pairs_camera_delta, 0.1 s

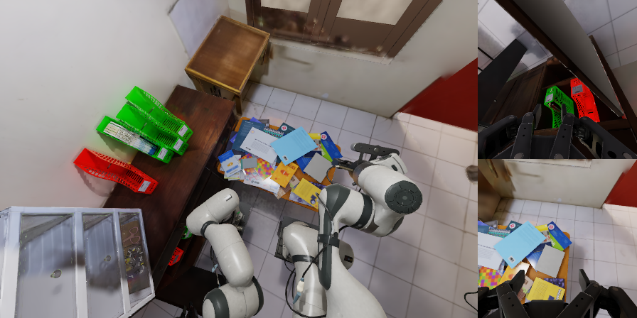R 452 17 696, 28 -20 94, 94 23 -23, 89. L -282 813 939, -17 -25 95, -82 58 1, 38. Camera 1128, -15 -29 -95

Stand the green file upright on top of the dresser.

L: position x=-9 y=-39 z=+33 rotation rx=+1.1 ry=-5.7 rz=-10.8 grip=-1
